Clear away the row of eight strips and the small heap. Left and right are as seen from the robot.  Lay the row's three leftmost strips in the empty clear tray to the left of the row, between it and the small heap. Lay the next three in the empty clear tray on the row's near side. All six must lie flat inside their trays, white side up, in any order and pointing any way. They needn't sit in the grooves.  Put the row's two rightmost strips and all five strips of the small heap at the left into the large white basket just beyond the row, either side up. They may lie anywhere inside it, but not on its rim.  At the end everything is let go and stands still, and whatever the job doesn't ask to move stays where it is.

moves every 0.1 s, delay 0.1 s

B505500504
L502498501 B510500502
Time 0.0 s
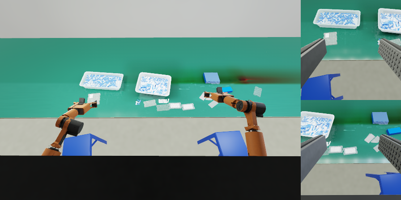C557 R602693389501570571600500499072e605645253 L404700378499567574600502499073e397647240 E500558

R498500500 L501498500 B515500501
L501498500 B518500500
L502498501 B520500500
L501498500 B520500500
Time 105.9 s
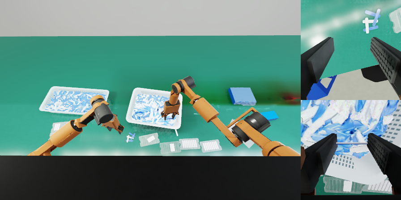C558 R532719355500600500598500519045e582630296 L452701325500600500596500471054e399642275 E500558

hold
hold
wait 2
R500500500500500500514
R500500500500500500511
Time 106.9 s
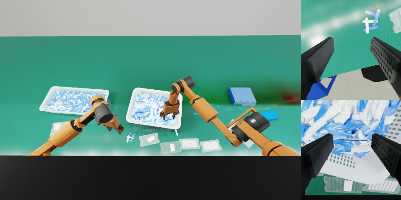C558 R532717354500600500598500520056e583630296 L452701325500600500596500471054e399642275 E500558

R503478495500500500492
R506491490500500500492
R507496488499500499492
R506495489500500500494
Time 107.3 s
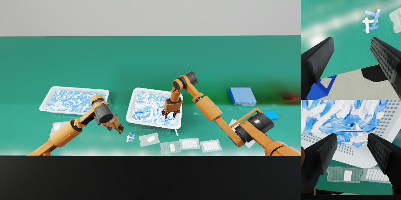C558 R533709352500600500598500520044e586630296 L452701325500600500596500471054e399642275 E500558

R506495489
R508496488
R507496490
R506499490499500500495
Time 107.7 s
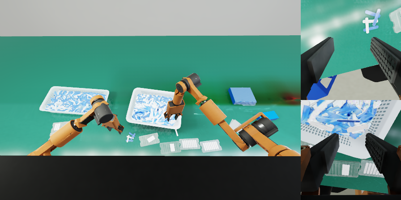C558 R536707347500600501598500520040e590633292 L452701325500600500596500471054e399642275 E500558

R506500489499500499495
R507501488
R507501488
R508501488
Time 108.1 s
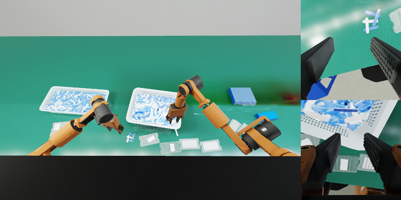C558 R538707342501600500598499520035e593635290 L452701325500600500596500471054e399642275 E500558

R507501488
R507502487
R507502488
R507503489500500500495
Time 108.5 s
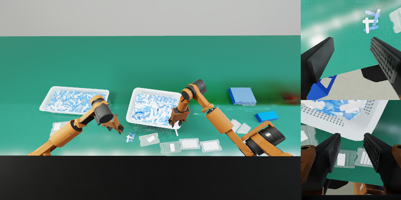C558 R542708336501600500598499520035e597638285 L452701325500600500596500471054e399642275 E500558

R506505489500501500495
R506507489500501500495
R507507490
R507506490
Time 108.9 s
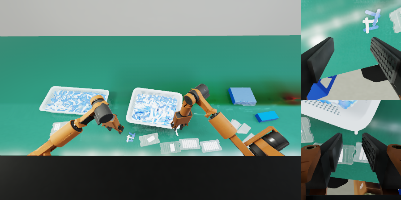C558 R544710332501600500598499520030e600640282 L452701325500600500596500471054e399642275 E500558

R506506489
R506506490
R504509495
R501513499
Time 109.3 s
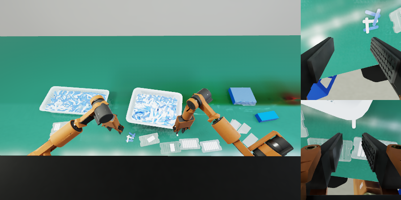C558 R546713328501600500598499519029e603641278 L452701325500600500596500471054e399642275 E500558

R500514501
R501513501
R501513500
R500512500e495503494
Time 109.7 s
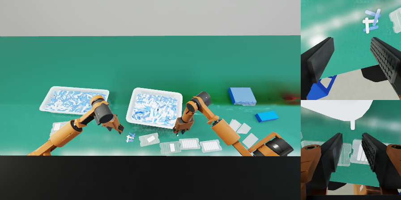C558 R547719329501600500598499519029e603642277 L452701325500600500596500471054e399642275 E500558

R500510500e495502495
R500506500
R500505501
R500507501
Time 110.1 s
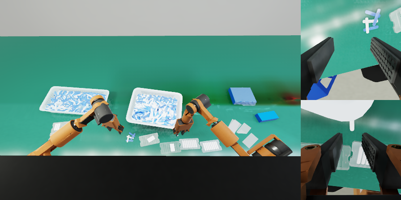C558 R548723329501600500598499519029e602643275 L452701325500600500596500471054e399642275 E500558

R500508500
R499507501
R499506501
R500505501
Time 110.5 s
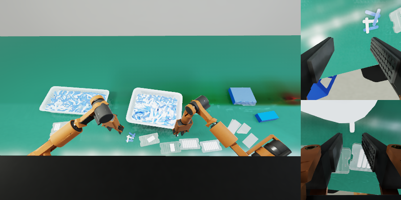C558 R548726329501600500598499519029e601643275 L452701325500600500596500471054e399642275 E500558

R500505500
R500505500
R500504500
R500504501
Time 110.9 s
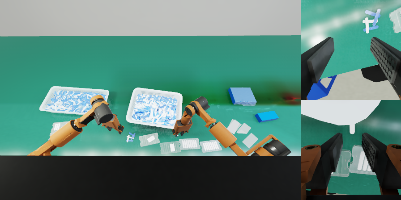C558 R548728329501600500598499519029e601643275 L452701325500600500596500471054e399642275 E500558

R500504501
R500504500
R500504500
R500505501
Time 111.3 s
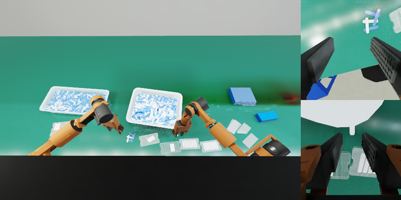C558 R548730330501600500598499519029e601643275 L452701325500600500596500471054e399642275 E500558

R500505501
R500504500
R499503501
hold
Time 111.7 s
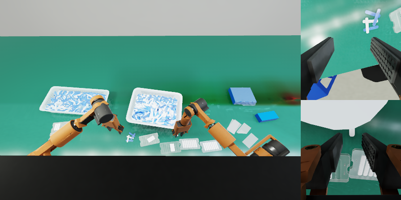C558 R548732330501600500598499519029e600643274 L452701325500600500596500471054e399642275 E500558

hold
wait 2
R500501501500499499495
R500503502500499499495
R499503502
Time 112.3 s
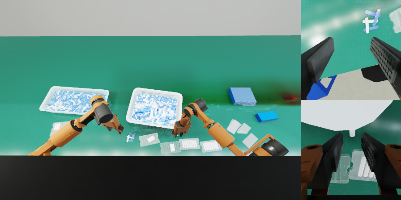C558 R548733330502600500598498520026e599643275 L452701325500600500596500471054e399642275 E500558

R499504502
R499504503
R500502502
R500502501
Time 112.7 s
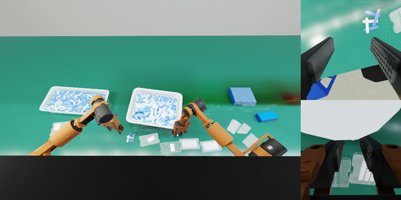C558 R547734331502600500598498520024e599643275 L452701325500600500596500471054e399642275 E500558

R500503500
R500503500
R501503500
R500502500
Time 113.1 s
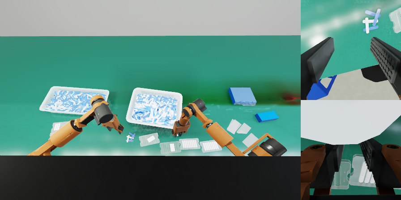C558 R547735331502600500598498520024e598643275 L452701325500600500596500471054e399642275 E500558

R500503500
R500503500
R500500500
R500500500
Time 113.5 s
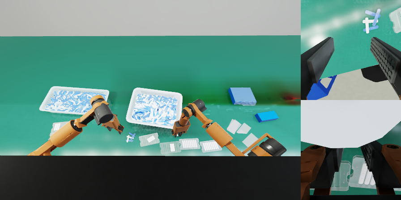C558 R547736331502600500598498520024e598643276 L452701325500600500596500471054e399642275 E500558

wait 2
R500500500500500500495
R500500500500500500495
R500501500500500500495
hold
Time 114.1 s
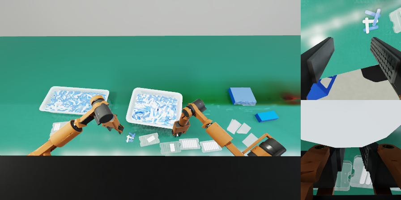C558 R547736331501600500598499520019e598643275 L452701325500600500596500471054e399642275 E500558

R501500500500500500495
R501500500500500500495
R500501500500500500495
R500501500500500500495
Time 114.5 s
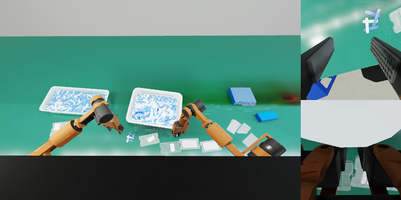C558 R546736331501600500598499520014e598643275 L452701325500600500596500471054e399642275 E500558

R501500500500500500495
R501500500500500499495
R501500500500500499495
R501500500500500500495
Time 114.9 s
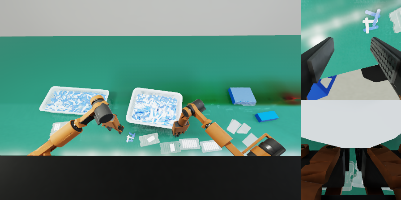C558 R546736331501600500598499520007e598643275 L452701325500600500596500471054e399642275 E500558

R501500500500500500495
R502500500500500499495
R502501500500500499509
hold
hold
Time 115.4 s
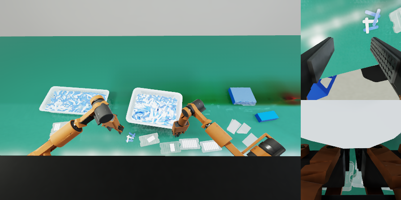C558 R546736331501600500598499520007e598643275 L452701325500600500596500471054e399642275 E500558

hold
R502492493
R503484486
R502489488
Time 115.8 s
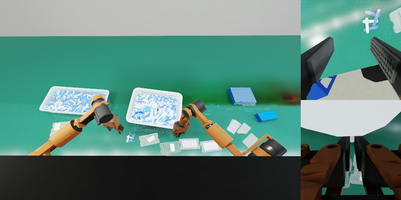C558 R547734329502600500598498520007e599643274 L452701325500600500596500471054e399642275 E500558

R501495492
R501497494
R501498495
R501498496
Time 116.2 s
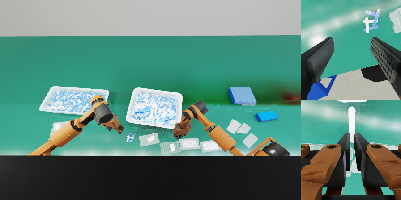C558 R547731326502600500598498520006e601644272 L452701325500600500596500471054e399642275 E500558

R500497496
R500497496
R501498496
R501498496
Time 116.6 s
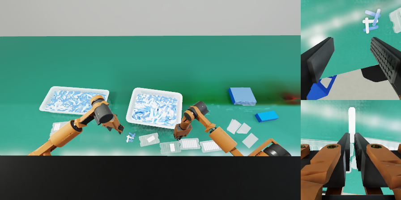C558 R547730324502600500598498520006e602645271 L452701325500600500596500471054e399642275 E500558

R501498495
R501498496
R500498496
R500498496
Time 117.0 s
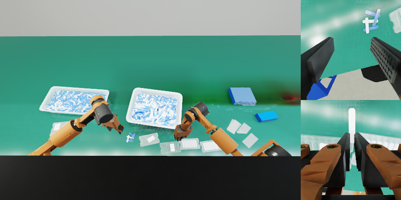C558 R547729322502600500598498520006e602645270 L452701325500600500596500471054e399642275 E500558

R501498496
R501499498
hold
hold
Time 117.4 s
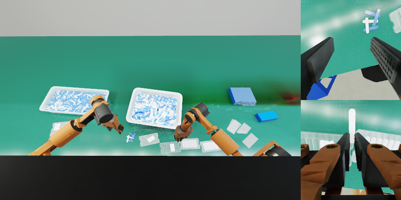C558 R548729321502600500598498520007e603645269 L452701325500600500596500471054e399642275 E500558

hold
R500489499
R500479498
R500469497
R501461496500500501500
R496465513
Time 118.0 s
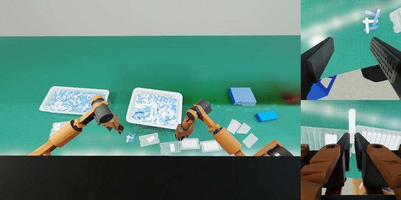C558 R548718320502600500598498520007e603644271 L452701325500600500596500471054e399642275 E500558

R491471530
R491483526
R493495517
R495500513
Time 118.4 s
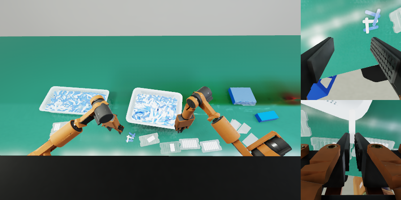C558 R546709329501600500598499520007e601641279 L452701325500600500596500471054e399642275 E500558

R495500513
R496500513
R496500513
R495500513
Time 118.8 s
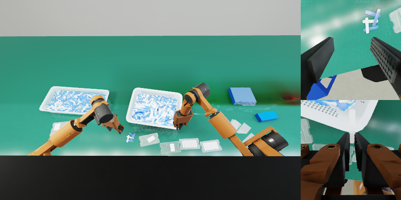C558 R544709334502600500598499520007e598639283 L452701325500600500596500471054e399642275 E500558

R496500511
R496499511
R496500513
R495500514
